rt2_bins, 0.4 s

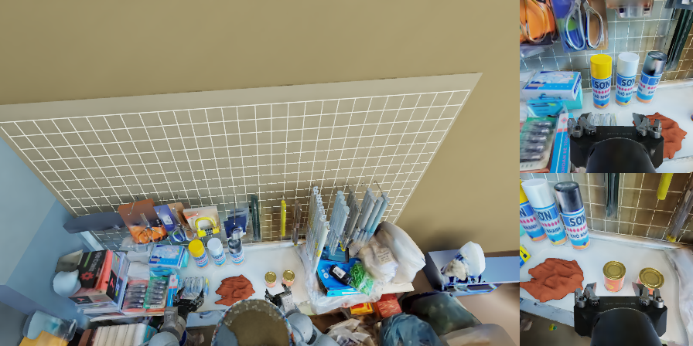R 415 -81 85, 75 18 -64, 25 -97 2, 70. L 409 260 164, 84 -13 -53, -16 -99 -2, 80. Camera -55 -17 1283, 70 -3 -71, -8 -100 -3

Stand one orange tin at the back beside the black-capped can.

0 128 128 128 128 128 128 83 114 147 132 129 128 117 59
